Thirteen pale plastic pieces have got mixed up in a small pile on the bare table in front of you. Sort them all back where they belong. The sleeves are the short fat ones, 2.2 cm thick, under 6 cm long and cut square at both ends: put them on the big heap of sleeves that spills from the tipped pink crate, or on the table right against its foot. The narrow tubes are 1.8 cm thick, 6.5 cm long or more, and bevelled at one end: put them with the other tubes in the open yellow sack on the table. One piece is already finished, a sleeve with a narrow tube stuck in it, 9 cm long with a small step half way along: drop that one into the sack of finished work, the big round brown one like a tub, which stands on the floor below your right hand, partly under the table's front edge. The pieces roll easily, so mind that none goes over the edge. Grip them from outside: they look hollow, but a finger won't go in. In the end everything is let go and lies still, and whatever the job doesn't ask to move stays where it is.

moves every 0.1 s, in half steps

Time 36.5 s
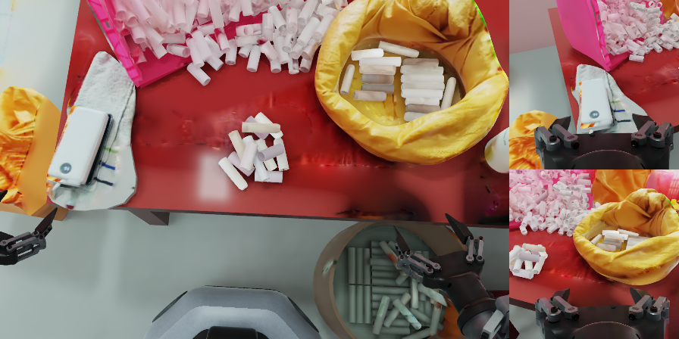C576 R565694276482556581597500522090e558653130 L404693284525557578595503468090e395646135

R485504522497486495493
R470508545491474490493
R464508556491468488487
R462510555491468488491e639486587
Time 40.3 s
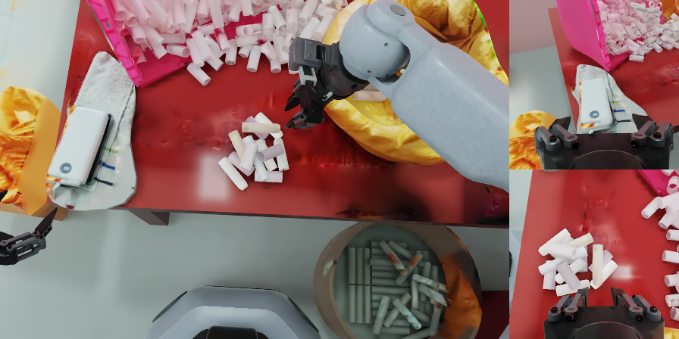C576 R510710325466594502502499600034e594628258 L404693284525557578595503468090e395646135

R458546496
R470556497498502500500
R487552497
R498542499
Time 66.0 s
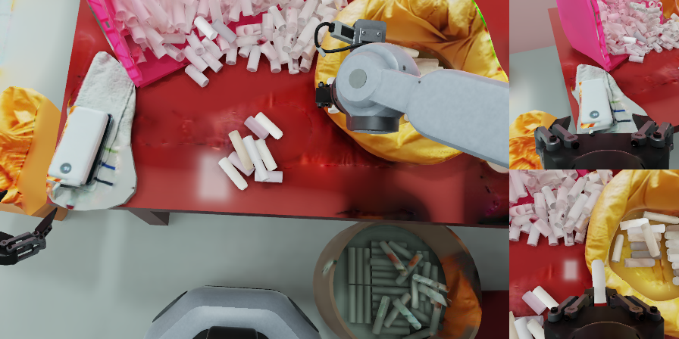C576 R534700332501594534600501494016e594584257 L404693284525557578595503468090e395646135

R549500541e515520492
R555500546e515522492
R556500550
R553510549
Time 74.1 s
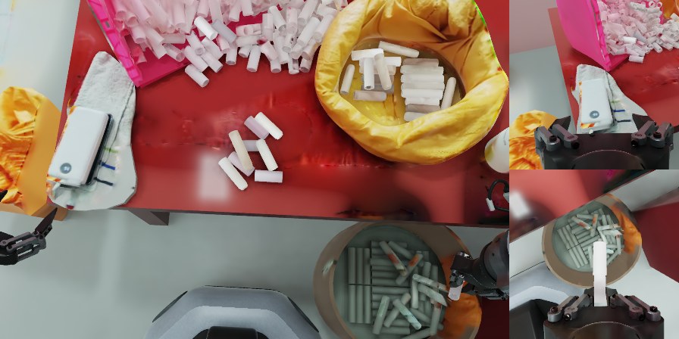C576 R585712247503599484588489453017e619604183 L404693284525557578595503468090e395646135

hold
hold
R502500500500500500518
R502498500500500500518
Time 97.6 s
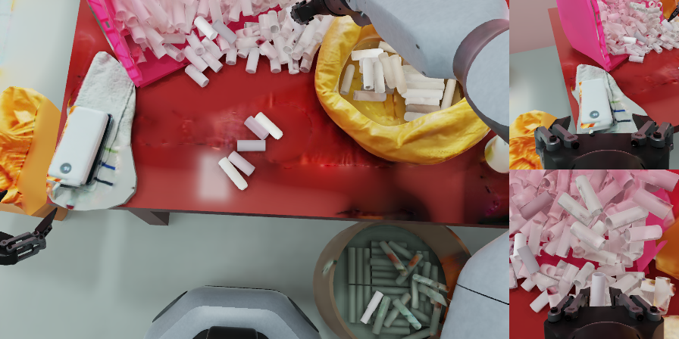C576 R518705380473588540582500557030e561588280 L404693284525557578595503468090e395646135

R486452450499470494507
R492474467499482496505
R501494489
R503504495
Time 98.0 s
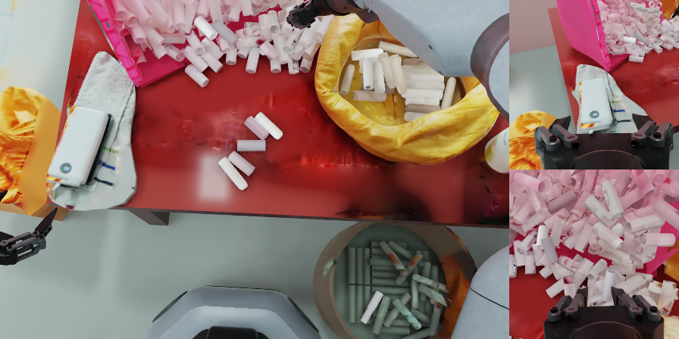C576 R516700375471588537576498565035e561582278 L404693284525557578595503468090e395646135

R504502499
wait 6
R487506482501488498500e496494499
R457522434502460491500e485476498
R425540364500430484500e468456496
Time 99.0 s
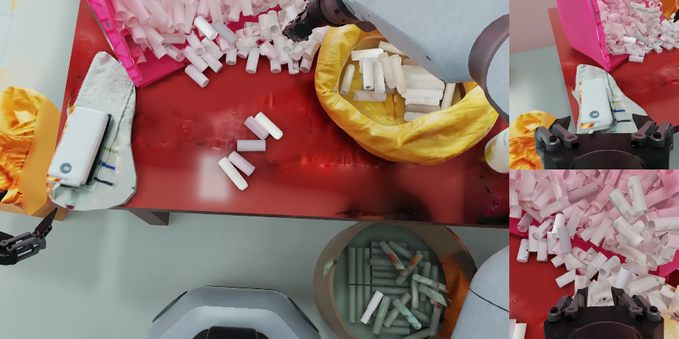C576 R511703366468589532561493579035e560579277 L404693284525557578595503468090e395646135

R419554297496410483500e458440490
R446556256486406485500e455438486
R483544263481420488500e462448487
R501522337484450494500e477464489
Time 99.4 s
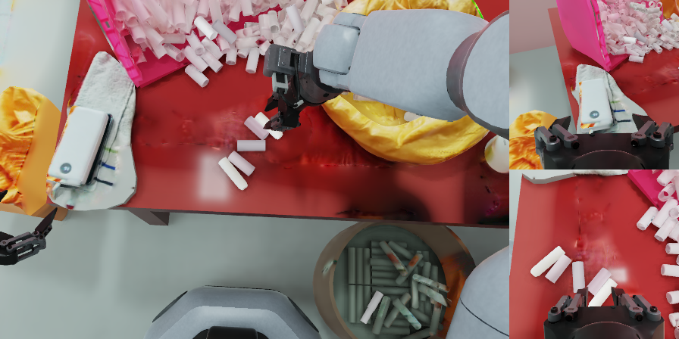C576 R502713323465594504504498600035e552569275 L404693284525557578595503468090e395646135

R503508429491482498500e490484494
R501500485
hold
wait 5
R479514499
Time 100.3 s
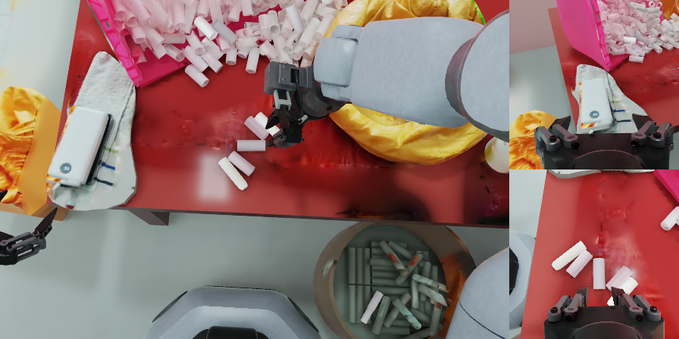C576 R502714317465594500500500600035e551568275 L404693284525557578595503468090e395646135

R459526500
R454544499e511550520
R462554503e526564522
R476548502
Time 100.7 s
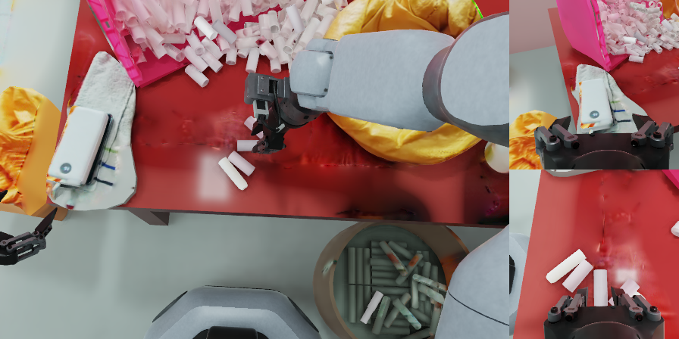C576 R495723317466594499499501600035e552576279 L404693284525557578595503468090e395646135

R488536503
R497520505502502500465e530532503
R499508502502500500465e539528499
R494498501500500502477
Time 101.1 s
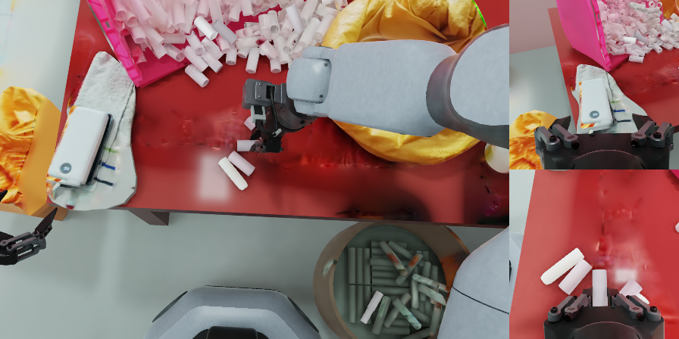C576 R495726317466594500500500600021e556582279 L404693284525557578595503468090e395646135

R494498499500500502480
R499468506500500500480e528492489
R503436514500500500480e536472479
R508420548503508503490
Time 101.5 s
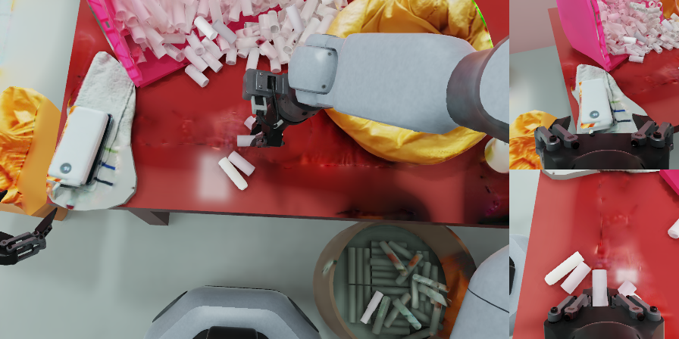C576 R495718319466594500500501600021e560579277 L404693284525557578595503468090e395646135

R519426569503514503490
R528432588504522501490
R529434594504526501490
R516460556502514501490e519500493
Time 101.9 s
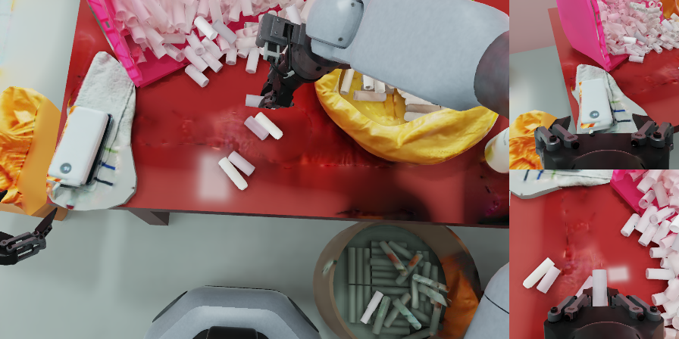C576 R500705334465594506514499599021e563575275 L404693284525557578595503468090e395646135

R507486521e516506496
hold
hold
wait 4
R504502516502516501490
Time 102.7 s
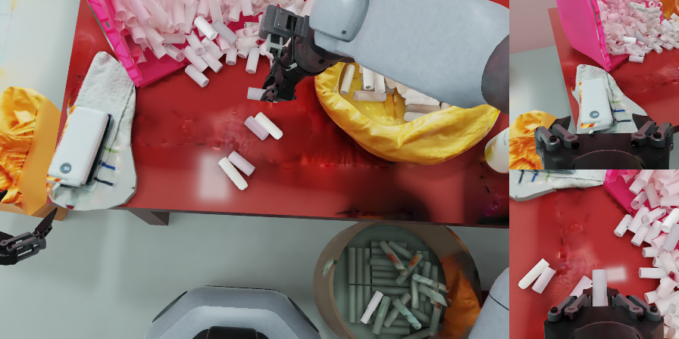C576 R501705336465593508518498598021e565576274 L404693284525557578595503468090e395646135

R510504531503532503490
R512504532503538503490
R511504534503538503490
R508504533503536505490
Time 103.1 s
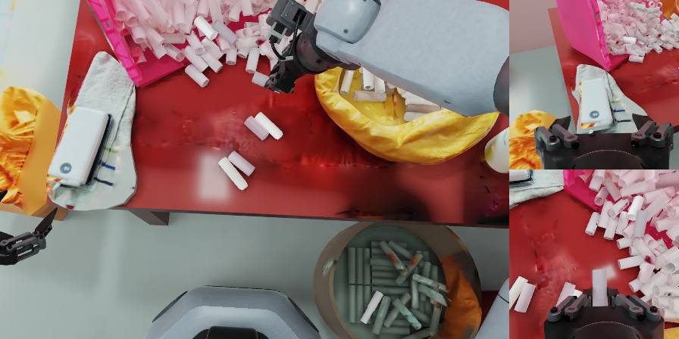C576 R503705343467592519544497590021e569578274 L404693284525557578595503468090e395646135

R511506534503536503490
R512506532503536503490
R511504534503536503490
R512504532503536503490e489498505
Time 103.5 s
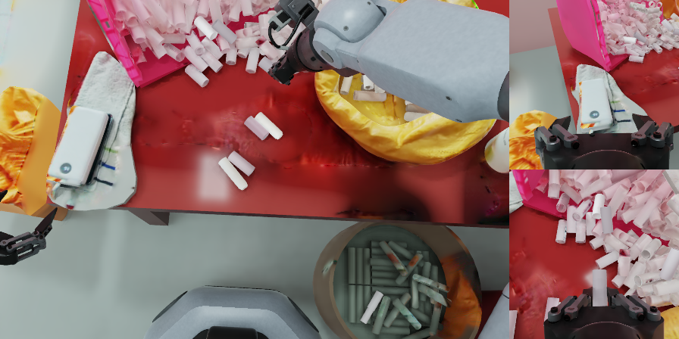C576 R506707350471591530567497574021e571582273 L404693284525557578595503468090e395646135

R511502534503536503490e481494507
R517504535502536501490
R517506537505536503490
R511506534503536503490
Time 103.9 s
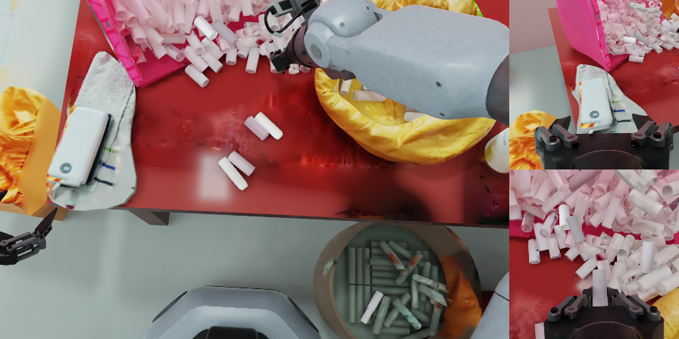C576 R508708357478590539585498553021e569583275 L404693284525557578595503468090e395646135

R512506534503538503490e484510510
R512504538505536503490e480510511
R515508535502536501490
R513510536503536503490
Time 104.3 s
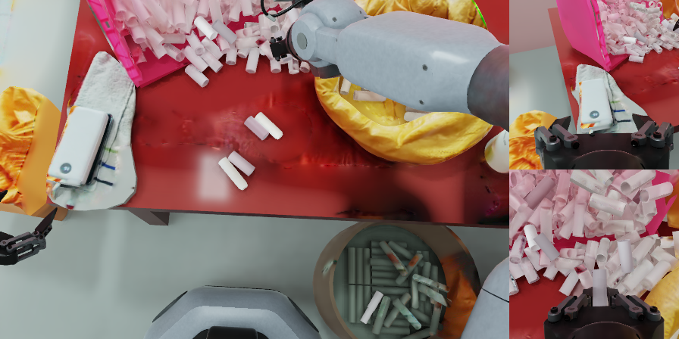C576 R511709364488588545596499528021e567586277 L404693284525557578595503468090e395646135

R509508537505536503490
R515514544502522501490
R514518550
R515512535502502500514
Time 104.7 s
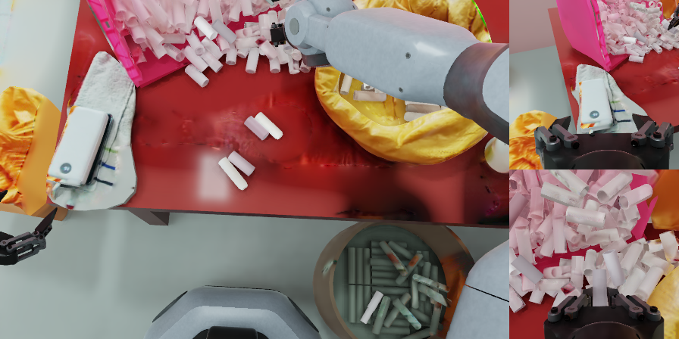C576 R514712373492588548599500516021e564591279 L404693284525557578595503468090e395646135

R508504515501502498507e504518501
R501480494500498498506e517496494
R496456484
R493446471498484499500
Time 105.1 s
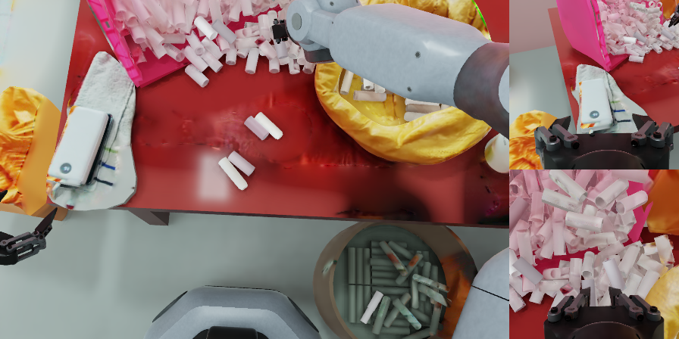C576 R513707371492588547598499519028e567589278 L404693284525557578595503468090e395646135

R486450452495470497500
R498472467497482497500
R501492489
R501502498
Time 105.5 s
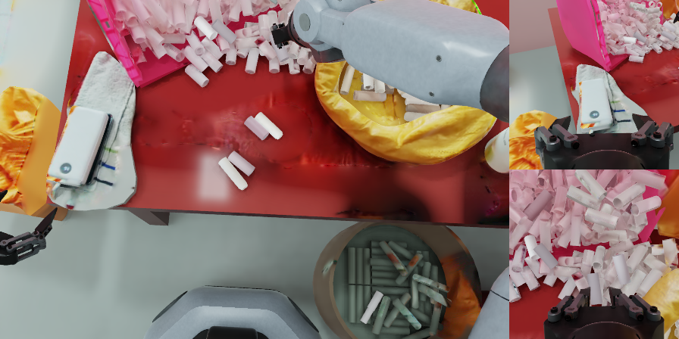C576 R512702366488589544596499529028e569584275 L404693284525557578595503468090e395646135

hold
hold
R499506488500496498500e501498498
R489516455497488497500e507492494
R478528411494474493500e514484488
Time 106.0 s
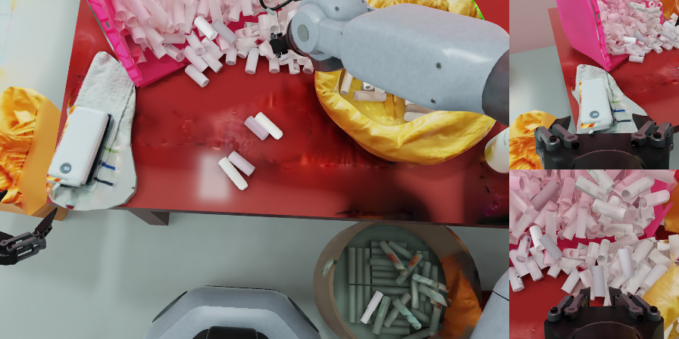C576 R511704359487590542593497535028e570583274 L404693284525557578595503468090e395646135

R470536369494464491500e517478484
R463540334492458492500e520474481
R459538310488454495500e521474478
R460528306487454499500e521474478
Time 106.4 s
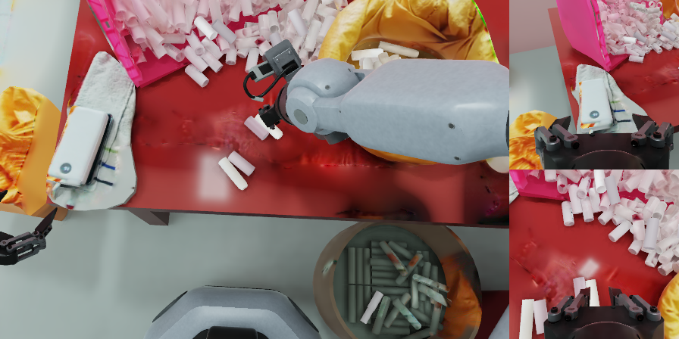C576 R502712322478593531575496566028e574578270 L404693284525557578595503468090e395646135

R468518320488460501500e518478479
R478510353490468500500e515482484
R487502406492480502500e510488489
R495500462496494501500e505494495
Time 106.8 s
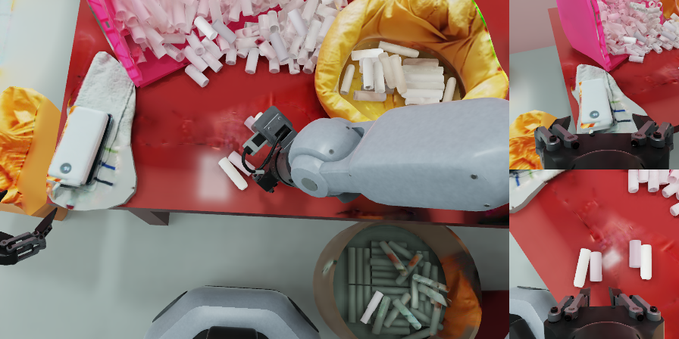C576 R499713302474594522564500577028e577575268 L404693284525557578595503468090e395646135

R501498494
hold
hold
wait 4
R482514513
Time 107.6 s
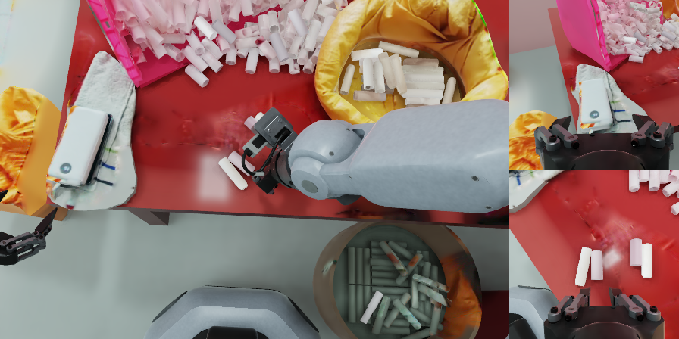C576 R498714302474594522565500576028e575576269 L404693284525557578595503468090e395646135

R467526527
R465544527
R471554526
R484550512
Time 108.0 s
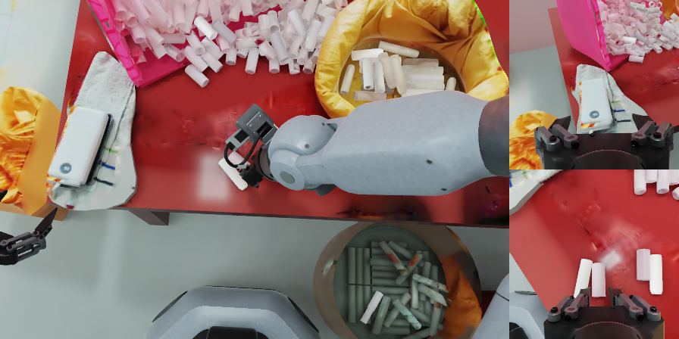C576 R493722306474594522565500576028e570582275 L404693284525557578595503468090e395646135

R495540505
R500524502500502500472
R502512500500502500472
R500504502500500500480
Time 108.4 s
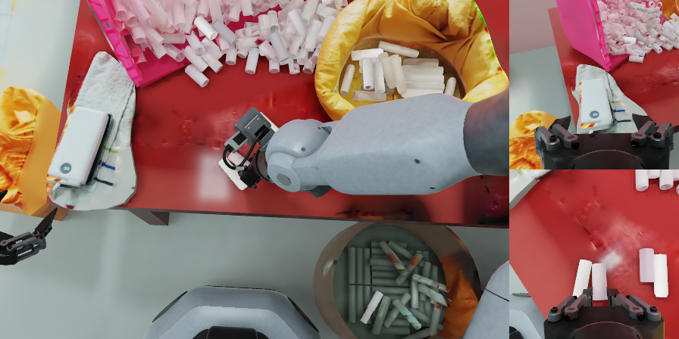C576 R492726307474594522565500576021e569585276 L404693284525557578595503468090e395646135

R502502500500500500480
R503470505500500500480
R505438511
R505422546502506501490
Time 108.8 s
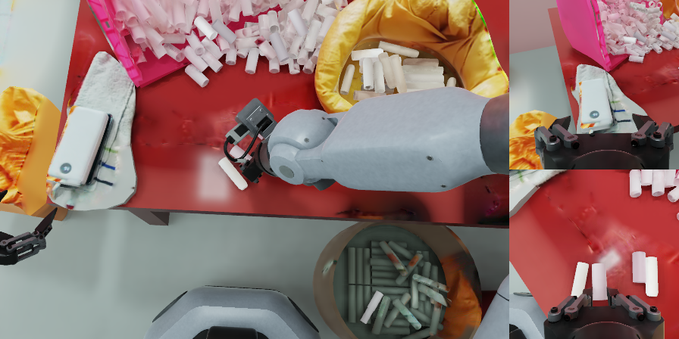C576 R493718309474594522566500575021e570580274 L404693284525557578595503468090e395646135

R509426570502514501490
R514432589504520501490
R515434593507524502490
R508460558505514503490
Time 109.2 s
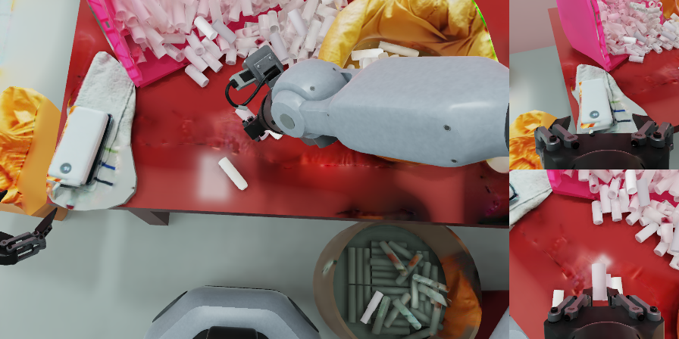C576 R496705324477593528576499565021e571574271 L404693284525557578595503468090e395646135

R503486520
Re492492500
Re492492500
hold
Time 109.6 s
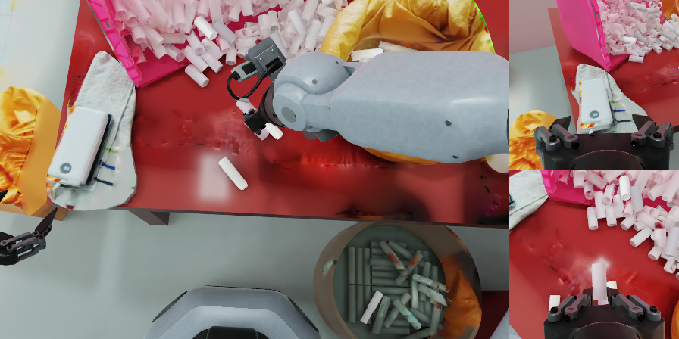C576 R496704326477593529576499565021e571573271 L404693284525557578595503468090e395646135

hold
hold
R505504528502516500490
R512506557504530501490
R511504571507534502490
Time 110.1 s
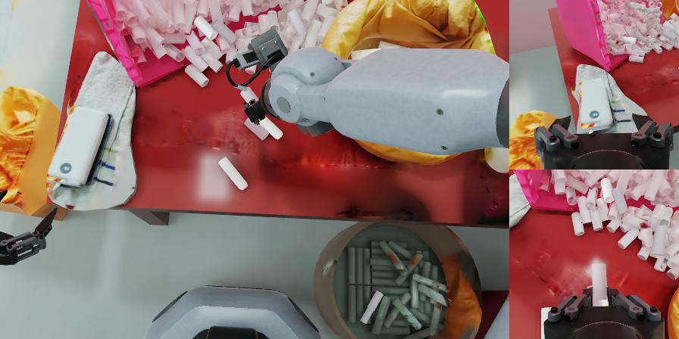C576 R498706332481592533585499553021e569575272 L404693284525557578595503468090e395646135

R514504573507534502490
R511504571507534502490
R511504571509534502490
R511504571509534502490
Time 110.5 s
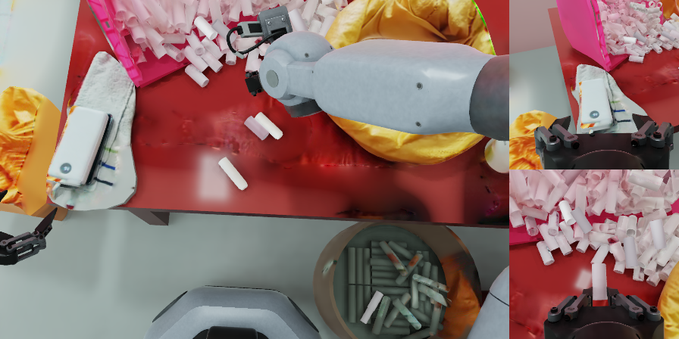C576 R501707346489590541595498530021e566580275 L404693284525557578595503468090e395646135

R511506571507536502490
R512506573507536502490e494554518
R511506571507534502490e498564517
R511512569505532505490
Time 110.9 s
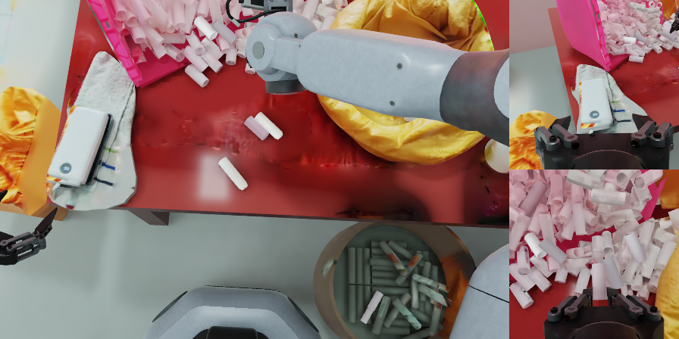C576 R504709360499588547600499505021e564590279 L404693284525557578595503468090e395646135

R510512574505530503490
R508508548504518501490e496552509
R506508540502506501490e511554503
R508518541
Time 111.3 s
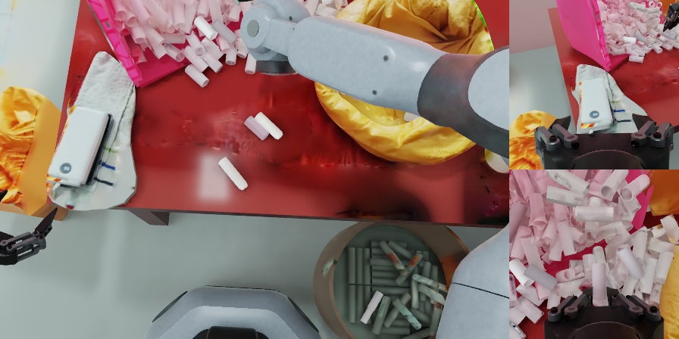C576 R506711370503588548600500495021e562599281 L404693284525557578595503468090e395646135

R506510533502502500514
R503502514502500500507
R499478494500498500507e523512492
R498456484e534502488
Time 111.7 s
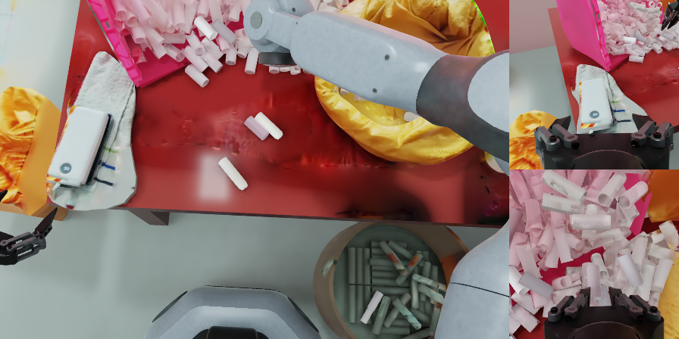C576 R507710372503588548600499495028e564601281 L404693284525557578595503468090e395646135

R486450466496486501506
R479452449494470499505
R491468471498480500500
R498490492
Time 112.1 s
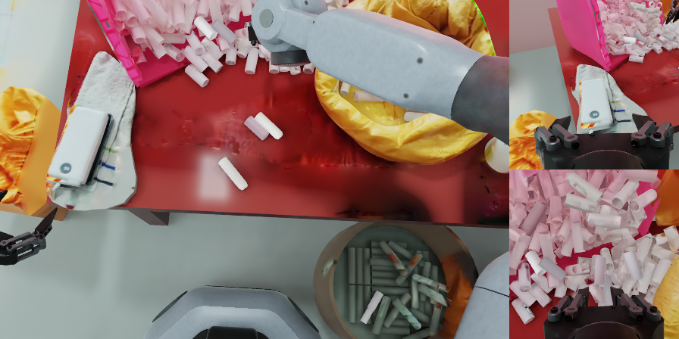C576 R505702365497589546600499508033e570597278 L404693284525557578595503468090e395646135

hold
hold
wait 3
R498502490500498498500e500498500
R490510467499490496500e505494497
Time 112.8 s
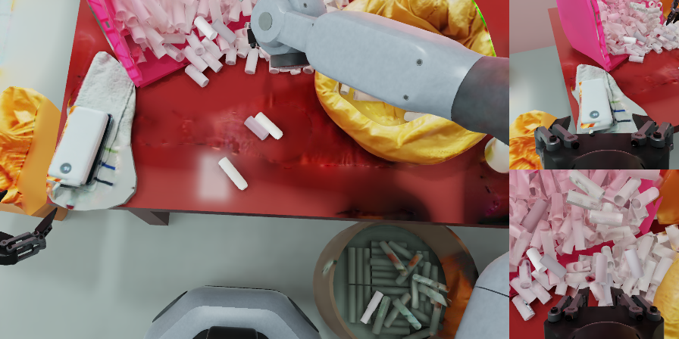C576 R504703364497589546599498510033e570596277 L404693284525557578595503468090e395646135

R480520435497480495500e513492493
R473530399495472495500e522488488
R468534370492466494500e525486486
R466536346490462494500e527484483
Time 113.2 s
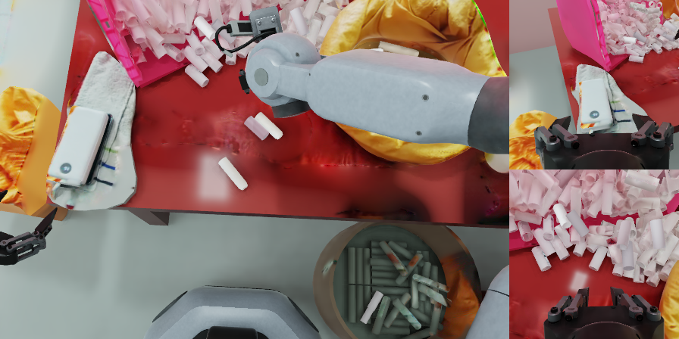C576 R499708343492591541595495531033e574594275 L404693284525557578595503468090e395646135

R465530332491460496500e528484481
R471526324489462499500e528484481
R474518327488464501500e526486481
R481510348488470503500e522488482
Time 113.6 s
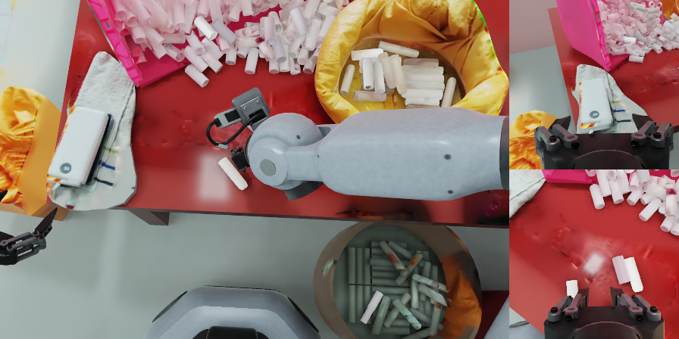C576 R493713309482593532583497555033e579591272 L404693284525557578595503468090e395646135

R485504382490476502500e518490487
R492500428496486501500e510494491
R499498469e505498497
R502500493
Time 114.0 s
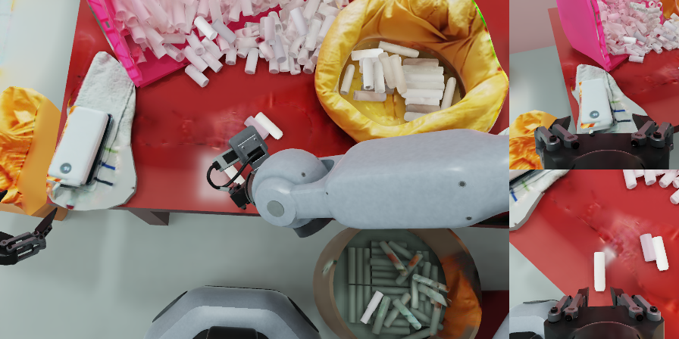C576 R491713296479594527578500562033e581590270 L404693284525557578595503468090e395646135

R503500503
R503500503
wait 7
R487514515
R475528531
R471542532
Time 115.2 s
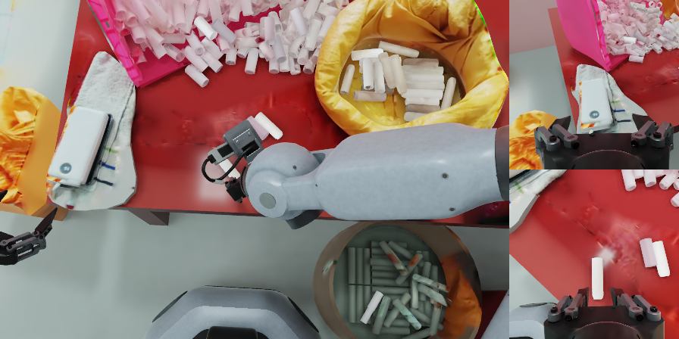C576 R489717300480594528578499562033e578593273 L404693284525557578595503468090e395646135

R474552529
R485548514
R494540501
R497522497498500500467
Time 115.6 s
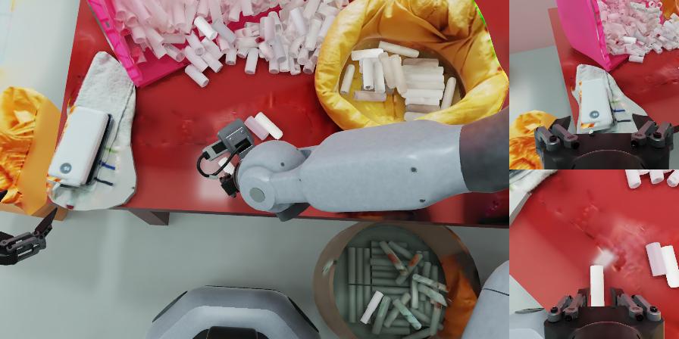C576 R487726303479594528579499562027e574599276 L404693284525557578595503468090e395646135

R497510495498500500467
R497502497498500500479
R497500497498500500485
R501468498498500500485
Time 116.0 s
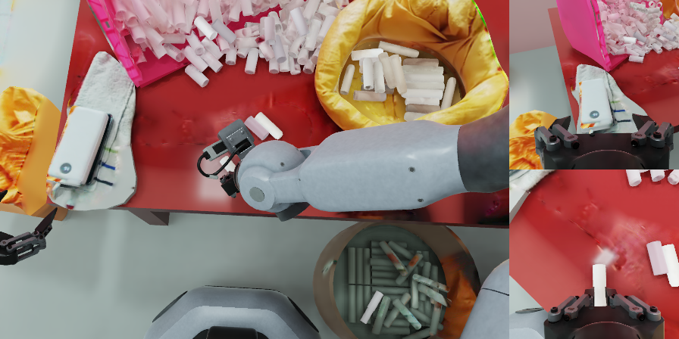C576 R487725303480594527579499562016e574598275 L404693284525557578595503468090e395646135

R506436501498500500485
R529422524502506501490
R554428534502510501490
R565438538500522502490
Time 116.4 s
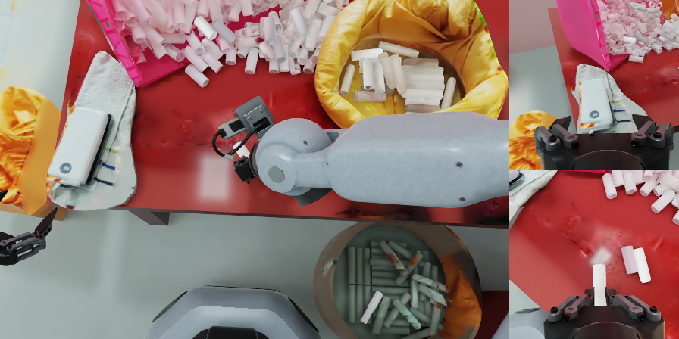C576 R495712307481594528583500556016e582589269 L404693284525557578595503468090e395646135

R562444536500532502490
R561444537502534500490e529460466
R559442537502534500490e525460467
R536466522502520500490
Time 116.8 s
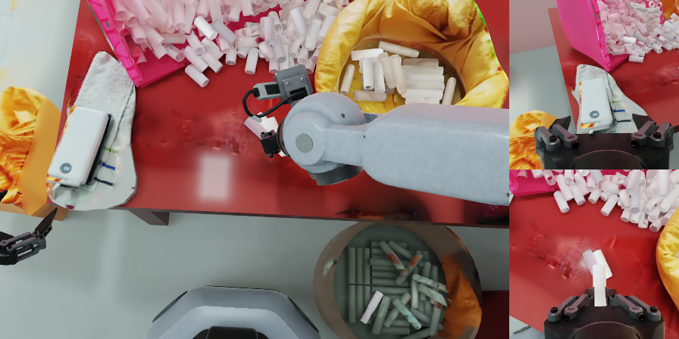C576 R508701314488594532594499535016e588582263 L404693284525557578595503468090e395646135

R510490508
hold
hold
R526496512
R552494526498504500490
